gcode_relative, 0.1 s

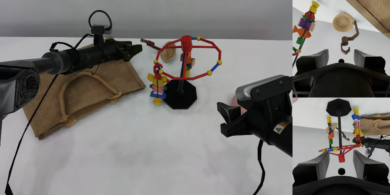R 280 -166 248, 75 37 -55, -41 91 5, 44. L 574 74 121, 56 -79 -27, 66 61 -43, 53. Camera 4 1 698, 54 4 -84, 3 -100 -2

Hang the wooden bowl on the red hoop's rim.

T1 G91 G1 X0.0 Y0.0 Z0.0 A0.0 B0.0 C0.0 S44.8
T2 G91 G1 X2.3 Y0.4 Z-1.4 A-0.6 B0.1 C0.3 S54.4
